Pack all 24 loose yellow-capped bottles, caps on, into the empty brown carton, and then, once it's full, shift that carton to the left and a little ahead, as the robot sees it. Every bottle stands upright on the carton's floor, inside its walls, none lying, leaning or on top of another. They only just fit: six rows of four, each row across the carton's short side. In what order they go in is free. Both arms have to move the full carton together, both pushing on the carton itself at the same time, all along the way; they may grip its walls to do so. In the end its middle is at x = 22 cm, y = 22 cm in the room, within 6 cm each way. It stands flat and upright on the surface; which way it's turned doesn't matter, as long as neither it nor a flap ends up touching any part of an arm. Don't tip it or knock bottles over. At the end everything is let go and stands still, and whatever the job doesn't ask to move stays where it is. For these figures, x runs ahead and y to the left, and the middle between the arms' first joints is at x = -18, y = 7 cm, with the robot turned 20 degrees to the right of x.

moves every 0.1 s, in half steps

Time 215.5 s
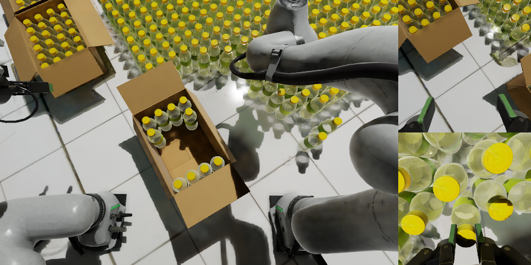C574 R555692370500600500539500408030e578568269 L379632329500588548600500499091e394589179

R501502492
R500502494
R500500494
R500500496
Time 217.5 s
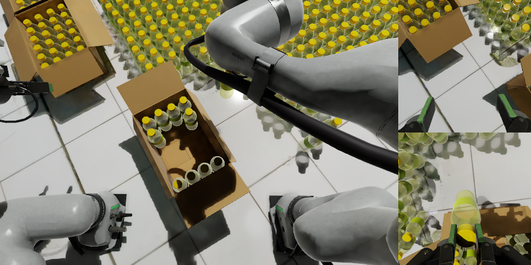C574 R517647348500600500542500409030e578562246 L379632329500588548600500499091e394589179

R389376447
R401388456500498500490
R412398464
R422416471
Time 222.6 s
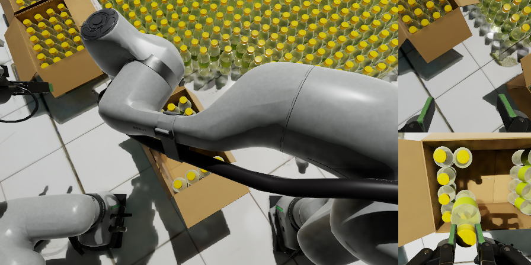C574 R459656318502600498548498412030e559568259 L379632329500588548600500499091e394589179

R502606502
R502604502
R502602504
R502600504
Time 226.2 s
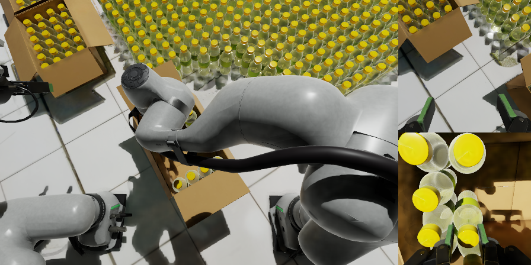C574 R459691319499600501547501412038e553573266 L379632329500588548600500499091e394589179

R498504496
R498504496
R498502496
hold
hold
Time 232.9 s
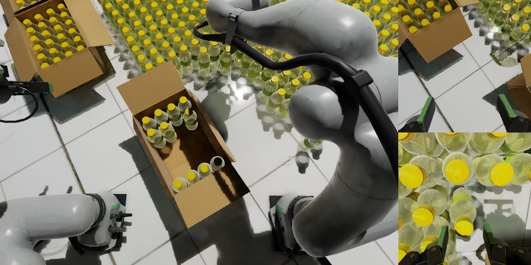C574 R524688401500600497548497412054e565589295 L379632329500588548600500499091e394589179

R493528510
R496526508
R496524506
R496520504
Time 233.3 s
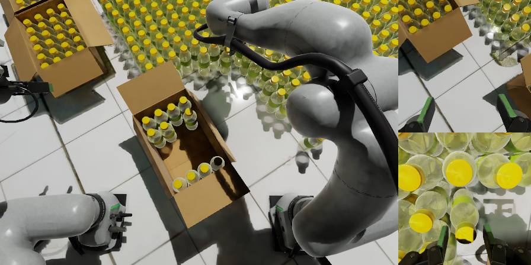C574 R524691402500600497548497412054e565590296 L379632329500588548600500499091e394589179

R498516504
R498510502
R498506502506500500460
R498504502506500500460
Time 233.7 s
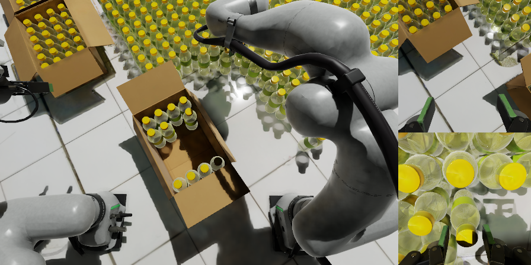C574 R524692402500600497548498412047e565591297 L379632329500588548600500499091e394589179

R498504500506500500460
R498504500506500500460
R500504498504500500466
R500502496502500498470
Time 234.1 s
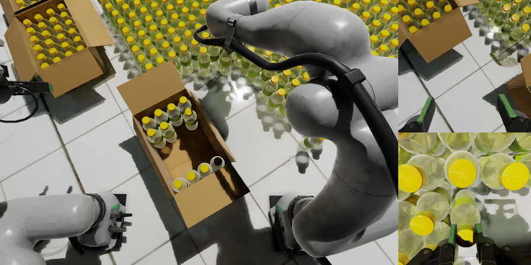C574 R523692402500600498548499412030e565590296 L379632329500588548600500499091e394589179

R500502496502500498470
R500502496502500498470
R500502498
hold
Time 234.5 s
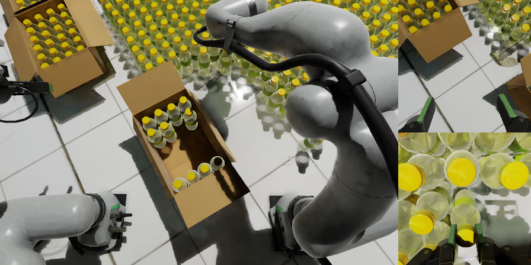C574 R523692402500600499548499412030e564590296 L379632329500588548600500499091e394589179

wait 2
R500484496
R499466492
R489438479
R480408467
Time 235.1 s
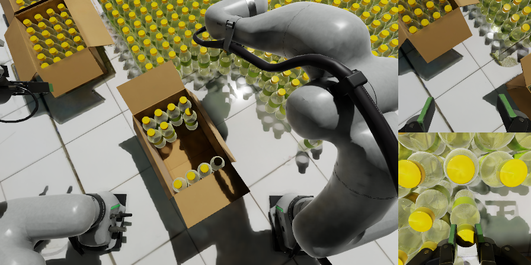C574 R522691401500600500549500413030e564588294 L379632329500588548600500499091e394589179

R467374444
R461350421
R472376432
R471376424
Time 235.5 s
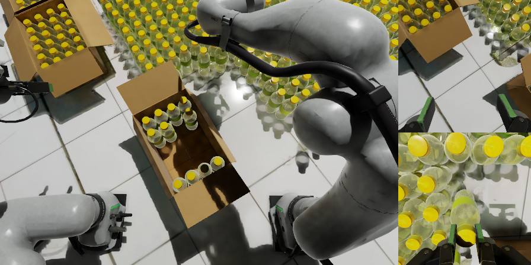C574 R516676394500600501549501413030e564582287 L379632329500588548600500499091e394589179

R469376418
R462366409496504500490
R454352401
R467384422
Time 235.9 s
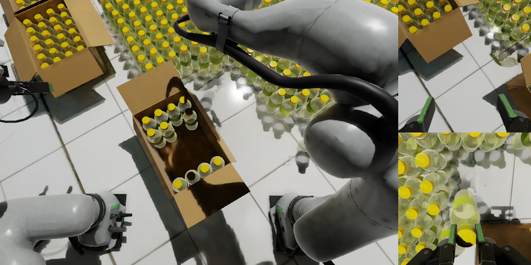C574 R509660384500600501550501413030e565575278 L379632329500588548600500499091e394589179

R467382422
R465382420496504502490
R456374407496504502490
R444364396
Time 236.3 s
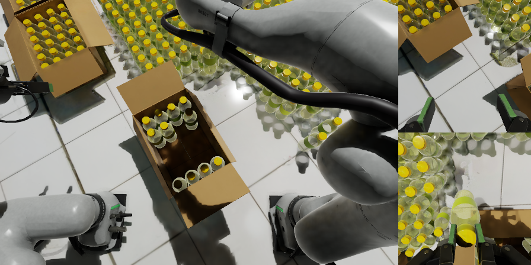C574 R503647373499600501550501413030e566571271 L379632329500588548600500499091e394589179

R459392419
R464408428
R468424434496504500490
R464440430496504500490
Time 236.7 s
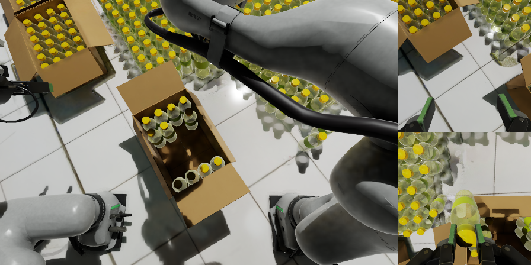C574 R496636363499600501550501413030e567568264 L379632329500588548600500499091e394589179

R457446419496504500490
R451456413
R452466407496504500490
R454476407
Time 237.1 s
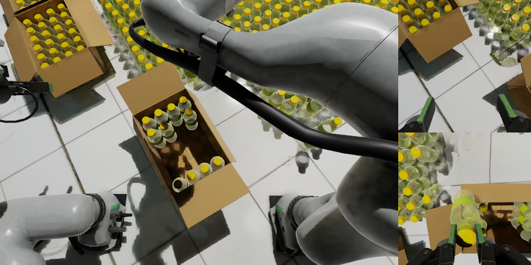C574 R488634352499600500550501413030e566567261 L379632329500588548600500499091e394589179

R458482407
R458488409
R457490413
R457492419
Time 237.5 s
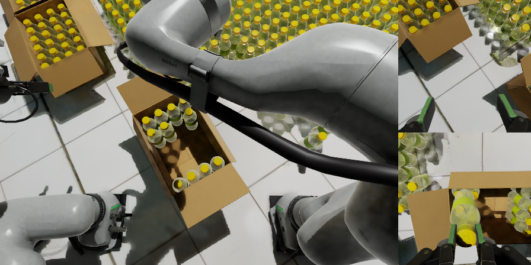C574 R480637339500600499550499414030e566566257 L379632329500588548600500499091e394589179

R460492431
R468490442502506502490
R480482463502506502490
R484480471502504502490
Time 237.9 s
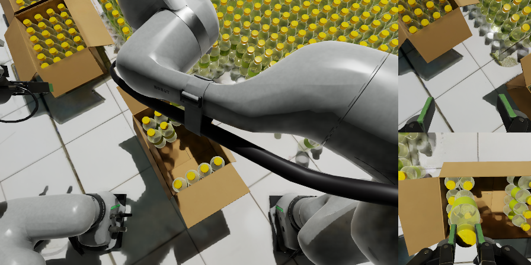C574 R476639331501600498550498413030e566565254 L379632329500588548600500499091e394589179

R485480477
R483480477502504504490
R485478479502504504490
R487480481502504504490
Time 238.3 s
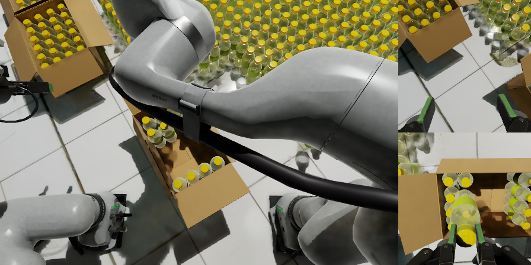C574 R474641328501600499550499413030e566565253 L379632329500588548600500499091e394589179

R489480483
R489482483
R487482483
R489480483
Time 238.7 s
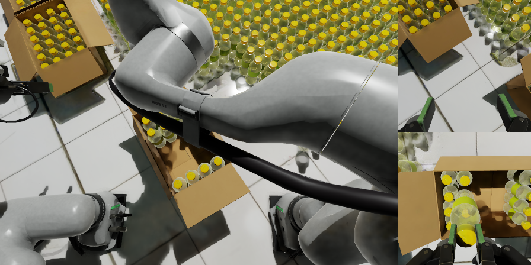C574 R473643326500600499550499413030e566565253 L379632329500588548600500499091e394589179

R491476487
R493472492
R494470494
R494468496
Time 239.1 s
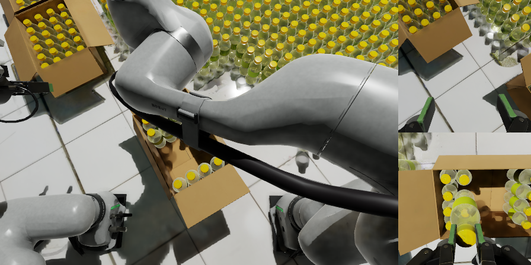C574 R472643326500600499550499413030e566565253 L379632329500588548600500499091e394589179

R494468496
R496470496
R498478498
R500488502
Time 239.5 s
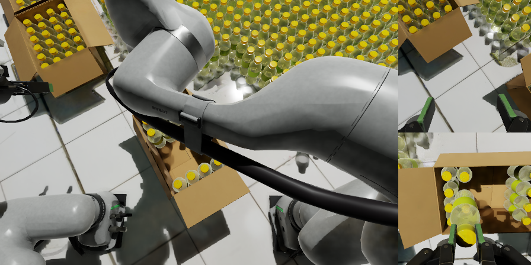C574 R472640324498600500549501413030e567564251 L379632329500588548600500499091e394589179

R502496504
R502500504
hold
hold
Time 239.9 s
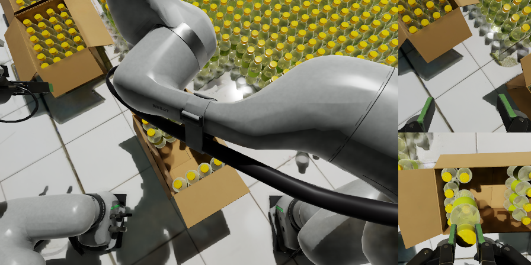C574 R472639325498600500548501412030e568564251 L379632329500588548600500499091e394589179

R496504500
R496504502
R496504502
R498502502
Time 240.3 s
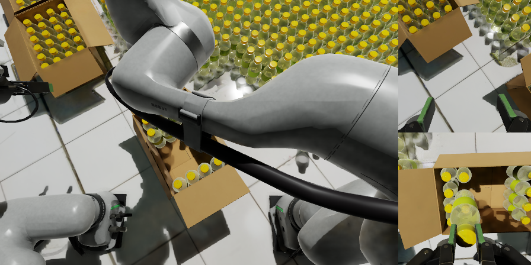C574 R472640325499600499548500412030e567565252 L379632329500588548600500499091e394589179

hold
hold
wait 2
R502512500
R502526500
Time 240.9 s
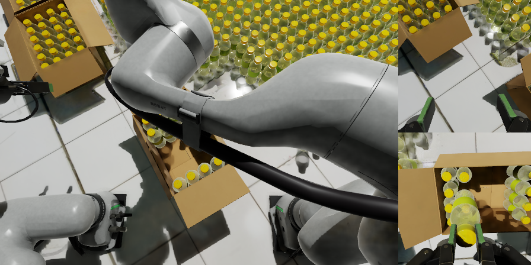C574 R472640325499600499548500412030e567565252 L379632329500588548600500499091e394589179

R502548498
R500566498
R498586500
R498598502
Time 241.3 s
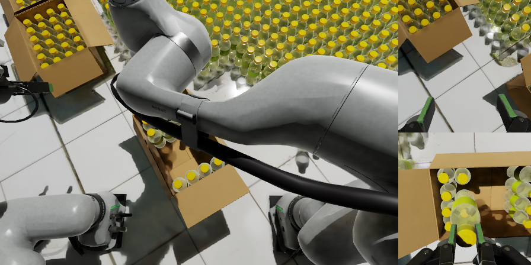C574 R472648325500600497548498412030e566565254 L379632329500588548600500499091e394589179

R500604500
R500606500
R502604500
R502602500506500502490
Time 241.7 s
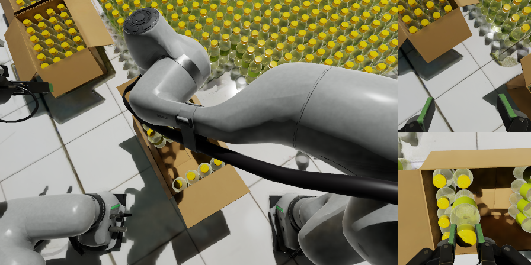C574 R471663325500600496548497412030e563566256 L379632329500588548600500499091e394589179

R502602500506500500490
R502600500508500501490
R502574502508500501490
R502566502508500501490
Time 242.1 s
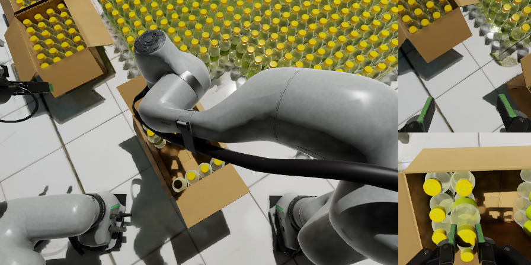C574 R471676324500600495548496412030e561568260 L379632329500588548600500499091e394589179

R502558502508500503490
R502550502510500503490
R502548502510500501490
R502542502510500501490
